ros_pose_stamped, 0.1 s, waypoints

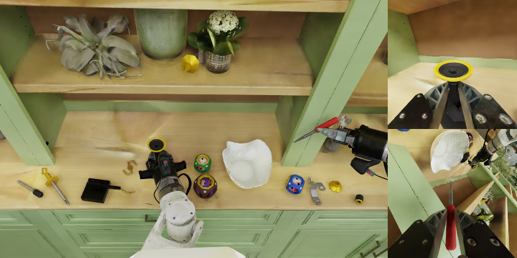R 531 -384 286, 63 72 -29, -50 66 56, 16. L 593 89 89, 93 28 -24, 28 -96 -5, 17. Camera 2 2 909, 65 -4 -76, -3 -100 2
right_pose: {position: {x: 0.5312, y: -0.3845, z: 0.2864}, orientation: {x: -0.091, y: 0.799, z: 0.403, w: 0.437}}
right_gripper: {position: 0.0156}
left_pose: {position: {x: 0.5926, y: 0.0891, z: 0.0890}, orientation: {x: -0.780, y: -0.097, z: -0.609, w: 0.107}}
left_gripper: {position: 0.0169}

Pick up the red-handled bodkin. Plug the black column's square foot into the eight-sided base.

right_pose: {position: {x: 0.5318, y: -0.3854, z: 0.2886}, orientation: {x: -0.091, y: 0.798, z: 0.402, w: 0.440}}
right_gripper: {position: 0.0000}
left_pose: {position: {x: 0.5928, y: 0.0893, z: 0.0891}, orientation: {x: -0.780, y: -0.096, z: -0.609, w: 0.108}}
left_gripper: {position: 0.0017}
